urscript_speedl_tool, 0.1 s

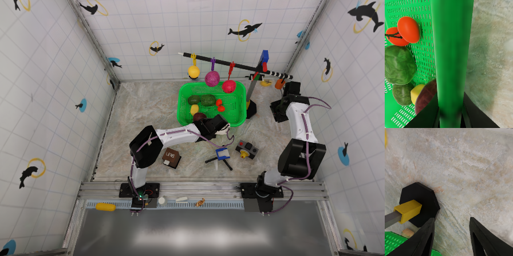R 397 778 521, 11 91 41, 28 36 -89, 37. L 68 842 502, 14 71 69, 2 69 -72, 13. Camera 945, -3 87 50, 100 4 0

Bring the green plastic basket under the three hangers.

speedl(in_tool([0.000, 0.000, 0.000, 0.00, 0.00, 0.00]), a=5) # right
rq_move(159) # right
speedl(in_tool([0.005, -0.007, 0.003, -0.01, 0.06, -0.03]), a=5) # left
rq_move(255) # left
